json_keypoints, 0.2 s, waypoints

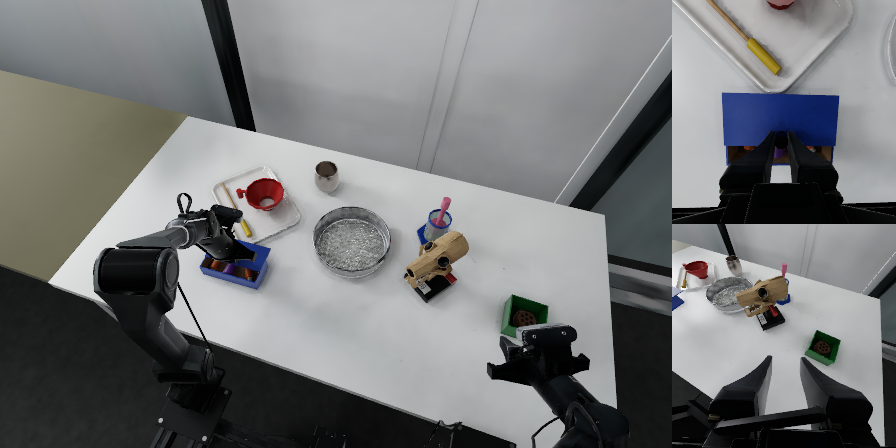R 225 -279 210, 70 31 -65, 41 -91 0, 34. L 291 371 59, 24 1 -97, 4 -100 0, 16. Camera -109 -50 928, 55 19 -82, 33 -95 -1
{"right": {"points": [141.3, -316.4, 287.9, 213.9, -254.8, 210.1, 235.7, -303.7, 210.2]}, "left": {"points": [262.3, 370.0, 175.0, 291.9, 353.3, 58.5, 290.6, 389.1, 58.6]}}

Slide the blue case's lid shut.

{"right": {"points": [141.4, -316.3, 288.1, 213.9, -254.8, 210.1, 235.7, -303.7, 210.2]}, "left": {"points": [242.9, 369.5, 174.9, 272.6, 357.1, 58.5, 271.5, 384.6, 58.6]}}
